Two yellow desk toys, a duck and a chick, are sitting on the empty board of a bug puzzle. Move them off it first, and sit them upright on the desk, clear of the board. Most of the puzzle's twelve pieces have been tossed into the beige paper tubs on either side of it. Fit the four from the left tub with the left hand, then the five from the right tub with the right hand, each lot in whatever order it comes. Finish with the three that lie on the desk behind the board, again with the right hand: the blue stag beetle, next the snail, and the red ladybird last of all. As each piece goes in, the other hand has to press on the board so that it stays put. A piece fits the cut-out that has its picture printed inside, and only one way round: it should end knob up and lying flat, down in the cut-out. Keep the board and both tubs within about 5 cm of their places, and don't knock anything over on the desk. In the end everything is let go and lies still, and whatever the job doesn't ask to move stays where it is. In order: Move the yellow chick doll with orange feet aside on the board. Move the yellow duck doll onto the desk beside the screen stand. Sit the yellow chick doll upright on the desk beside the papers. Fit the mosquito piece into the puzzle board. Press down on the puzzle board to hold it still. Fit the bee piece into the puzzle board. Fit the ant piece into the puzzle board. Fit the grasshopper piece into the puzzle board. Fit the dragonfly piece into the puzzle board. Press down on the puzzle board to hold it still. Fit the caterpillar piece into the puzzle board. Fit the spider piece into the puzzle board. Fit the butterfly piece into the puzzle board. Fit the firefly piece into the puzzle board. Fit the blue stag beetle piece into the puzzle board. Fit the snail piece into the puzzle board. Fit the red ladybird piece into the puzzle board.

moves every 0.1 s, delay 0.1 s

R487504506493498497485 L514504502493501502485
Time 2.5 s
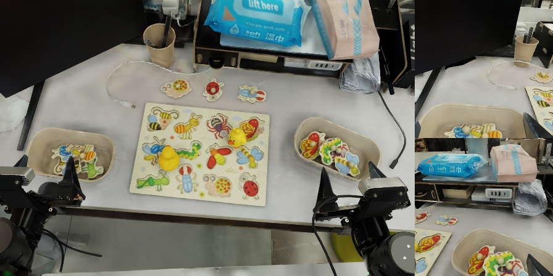C566 R566675313486513598599506514087 L427677316508516598599490494087

R474509511486497493485 L529509504486503505485
R483501509492499494491 L520502504491501504492
R485498511494500494500 L518499505492499503500
R477503514489497492500 L527503505488501504500
R482500511492497495500 L521501504492501502500
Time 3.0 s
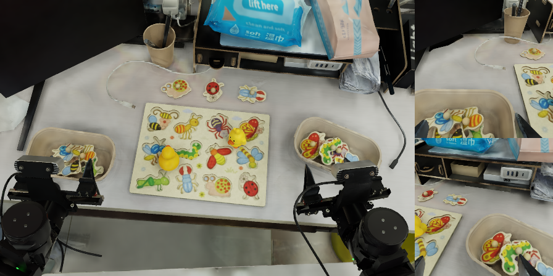C566 R556681317482534592598501519072 L439682317510536593599496490073

R482500511492498495500 L521502504491501502500
R475504513488496493500 L529505505487503503500
R481504510491497495500 L522503504491502502500
R481505509490497496500 L521506503490502503500
R475507512487495494500 L528507504486504504500
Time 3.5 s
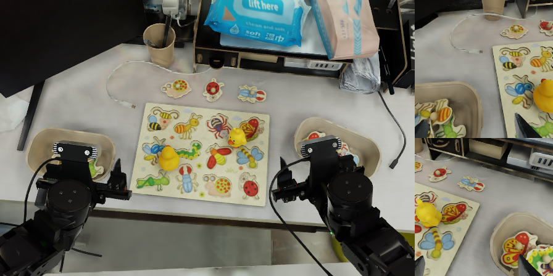C566 R546683322479552583596496527072 L451685319512552584599500486073

R481505509490496496500 L522505503490503502500
R480506508489495496500 L523507501489504502500
R473509510486493495500 L530509502485505503500
R479505507490494497500 L524506501489505502500
R482506505490494497500 L521506500490504502500
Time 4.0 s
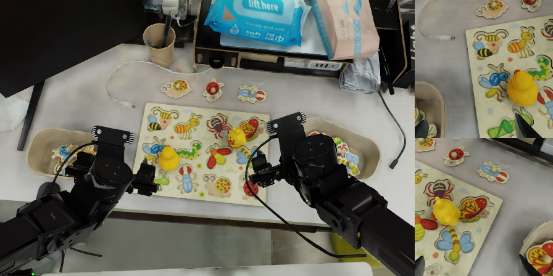C566 R535686328477568570593495536072 L463688320514569571598503478073

R480507507489494496500 L523507501489505502500
R478506507489493496500 L525507501488505501500
R488504502493495497500 L514505499492503501500
R491503502495496498500 L511504498494503501500
R490503503495496498500 L512503499494503501500
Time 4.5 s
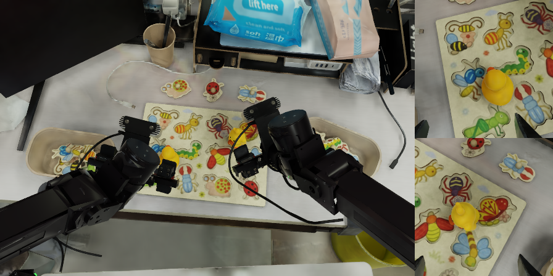C566 R527689331475578557590496544072 L472691321516579560596502472073

R489503503495496499500 L513503500494503501500
R491503502495496499500 L510502499495503500500
R492502501496496499500 L508502499495502500500
R493501501496497499500 L508502499496502501500
R493501501496497499500 L508502499496502501500
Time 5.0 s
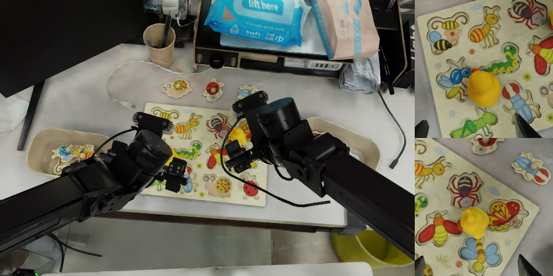C566 R523690333474582550588498548072 L477692321517583553595501469073

R493502502496497498500 L508502499496502501500
R495502501497497499500 L506501499497502500500
R498500499 L503501498
L501500498
hold
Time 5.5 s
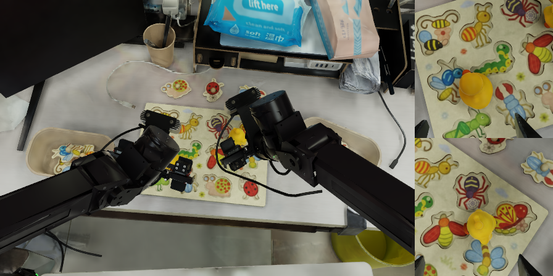C566 R521691334473585546586500551072 L479693321517585550594500467073

hold
hold
hold
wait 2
R497513507 L502513505
R495526514 L504526511
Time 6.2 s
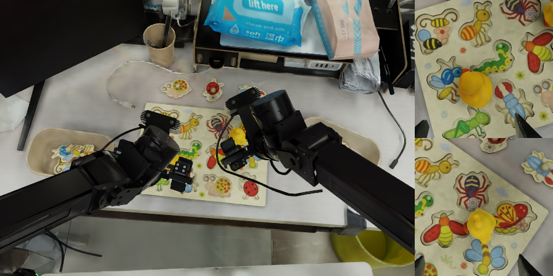C566 R521692334473585545586500551072 L479693321517585549594500466073

R495523513 L503523510
R495523513 L504521511
R493528516 L505526514
R496522511 L502521509
R496518507 L502516508
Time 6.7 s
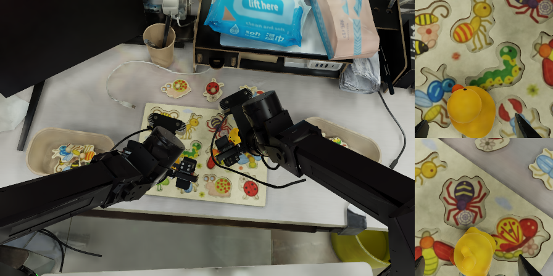C566 R519704340474585545586500551072 L481705326517586548594501466073

R495519508 L504517509
R497517504 L502514506
R499508501 L501506502
R499502501501500500486 L500501502501500499486
R500502500501500500486 L499502501501500500486
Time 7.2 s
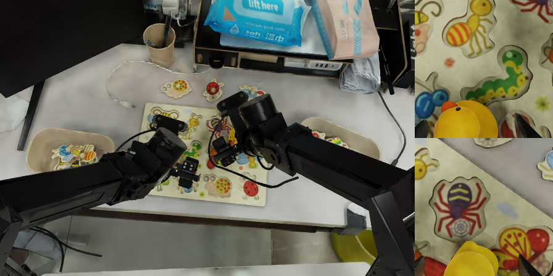C566 R518709342473585545586500551069 L482711328517585549594500466070

R500502500501500500467 L499502500501500500475
R500502499500500500474 L499501500500500500482
R500500500500500500474 L499500500500500500479
R500500499500500500486 L499500500500500500487
R500500499500500500492 L499500500500500500493
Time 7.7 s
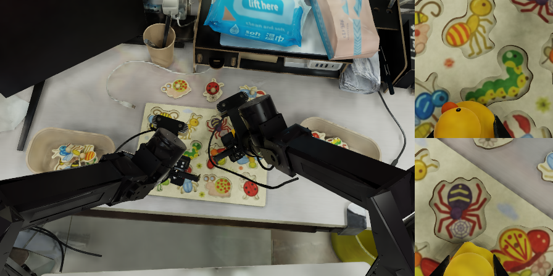C566 R517709342473585546586500551029 L482711328518585549594500466037

R500500500500500500493 L499499500500500500493
R500492499500500500493 L499492500500500500493
R500484499500500500494 L499484500
R500471499500500500504 L500472500
R500462501 L500464500
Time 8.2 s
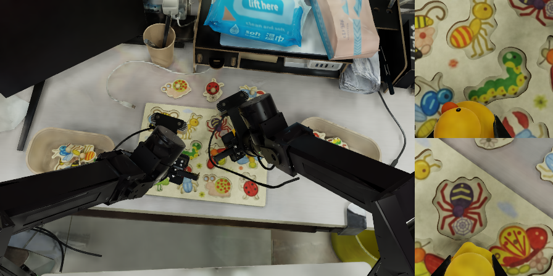C566 R517706342473585545586499551028 L481707328518585549594500466037

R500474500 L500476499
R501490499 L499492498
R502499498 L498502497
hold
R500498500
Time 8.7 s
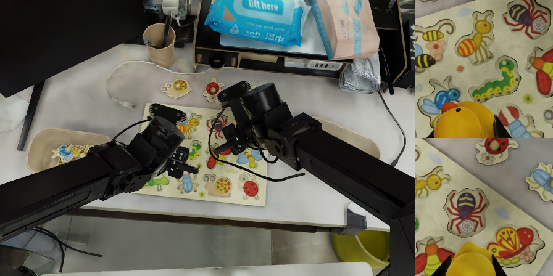C566 R517699342473585546586499552027 L481699328518585549594500466037

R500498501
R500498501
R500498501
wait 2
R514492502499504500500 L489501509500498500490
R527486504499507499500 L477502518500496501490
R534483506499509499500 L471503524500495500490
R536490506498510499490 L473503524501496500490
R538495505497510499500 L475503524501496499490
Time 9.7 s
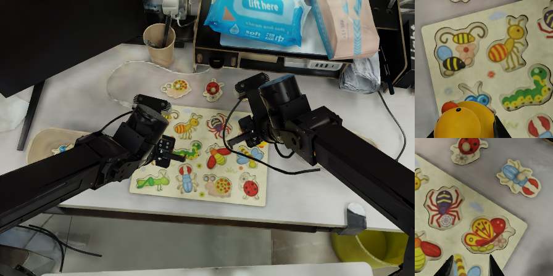C566 R527693344477585547590499544023 L472700335513586550596501472037

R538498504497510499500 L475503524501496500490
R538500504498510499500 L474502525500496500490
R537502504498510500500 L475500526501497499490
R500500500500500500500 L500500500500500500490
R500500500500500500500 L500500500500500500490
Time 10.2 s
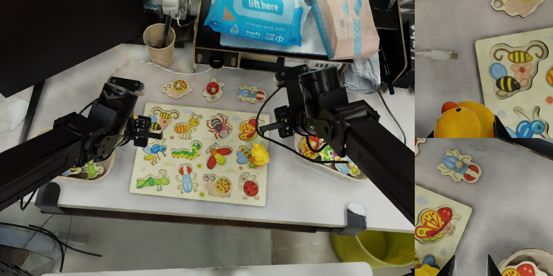C566 R544691346486586549596499529021 L460702345509586551598502480037

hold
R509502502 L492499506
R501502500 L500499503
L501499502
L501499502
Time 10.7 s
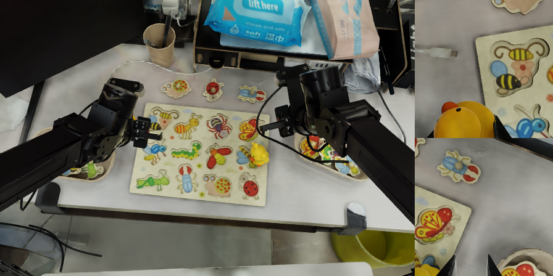C566 R544691347486586549596499529021 L460702344509586550598502480037

R493502486500499500540 L492499511501499500490
R485502473501497500540 L483500519501497499490
R481501467501497500537 L477501523501496499490
R489500480501499500518 L485500515
R490501480501499500507 L487500515501499499490
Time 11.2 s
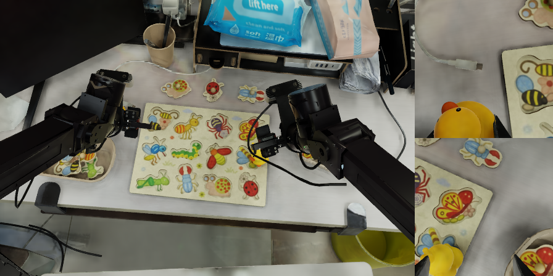C566 R538691337483586548594499533067 L454703350506586551599502485037

R487502473 L483500519501498499490
R483502467501498501500 L477501522502497500490
R490501479 L485500515
R497501493 L487502515501499499490
R501501500 L486503518501498498490
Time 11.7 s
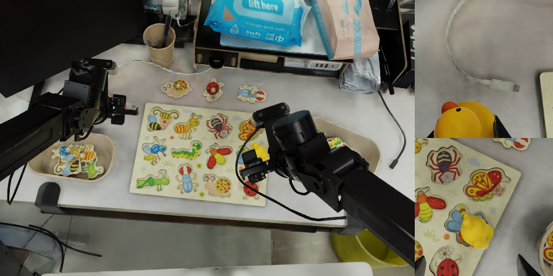C566 R532691326481585549593500536071 L446704358504585552599502489037

R502502501 L483504518
R502502500 L488502513
R501502500 L495506508501500499490
L499509505
L500510503
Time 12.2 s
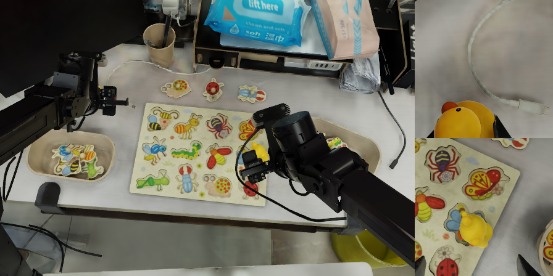C566 R532692326481585549593500536071 L440706364503585552600501491037

L500509502
L500508502
L500505501
L500506501
L500507501
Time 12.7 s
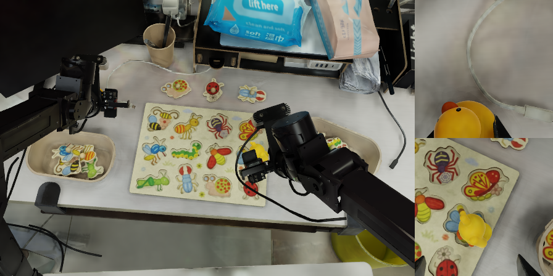C566 R532692326482585550594500535071 L439710365504585552600501492037

L500507500
L501504500
hold
hold
hold
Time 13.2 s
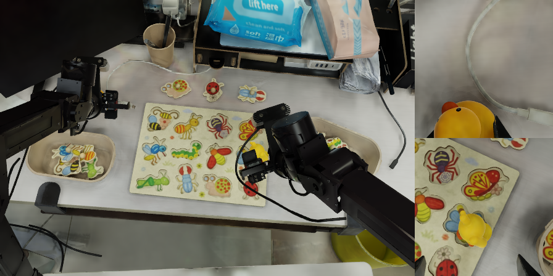C566 R532692326482585550594499535071 L439712365504585552600501492037

hold
hold
hold
hold
R499499502495496496500 L500499502500500500519
R498499504489493492500 L500498504500500500519
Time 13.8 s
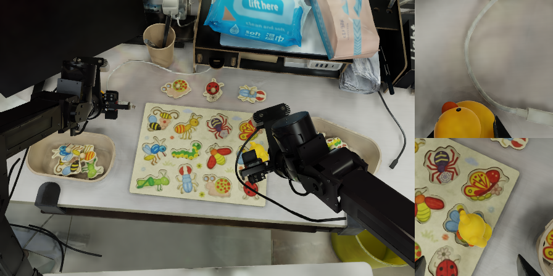C566 R532692326482586549593499536071 L440712365504585553600500491040

R498499504485490490500 L500497503501500500529
R499501501484489490500 L499497501500500500519
R500502499485490492500 L499485493500500500510
R499502498486491493500 L499471487
R499501498488492494500 L499465485
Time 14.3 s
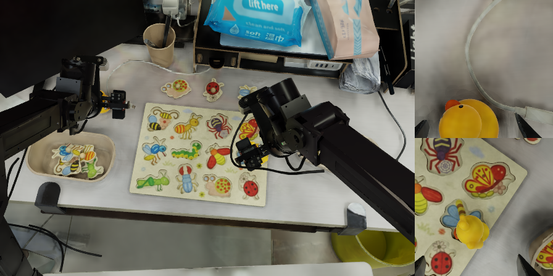C566 R531692330490595529588495547071 L439709364504585553600500491072

R499504498488492495500 L499467484
R500508498488492495500 L499467483
R500509499488492496500 L498466484
R500520498492494498500 L499478491
R499530498496497499500 L499493495
